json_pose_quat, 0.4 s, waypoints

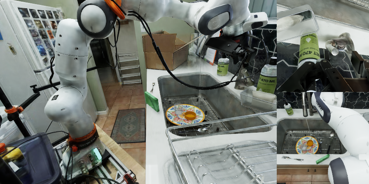R 650 -424 443, 46 -10 -88, 44 89 13, 45. Camera -93 -593 659, 55 71 -43, 74 -66 -14
{"arm": {"position": [0.650, -0.424, 0.443], "rotation": [0.240, 0.234, 0.942, 0.009], "gripper": 0.045}}

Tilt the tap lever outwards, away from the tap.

{"arm": {"position": [0.669, -0.433, 0.433], "rotation": [0.235, 0.229, 0.945, 0.014], "gripper": 0.044}}
